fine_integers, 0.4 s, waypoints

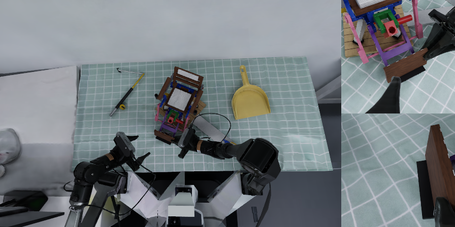R 179 37 78, 27 83 -48, 89 -41 -20, 10. L 125 158 243, 46 -61 -64, -80 -60 -1, 76. Camera 0 -11 1062, 30 6 -95, 1 -100 -6
17905,3692,7775,-19484,-11012,-9757,962,12465,15817,24297,22766,-11489,10662,7571

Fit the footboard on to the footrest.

18507,3348,7836,-19522,-11447,-10239,0,12456,15834,24316,22775,-11476,10693,7638
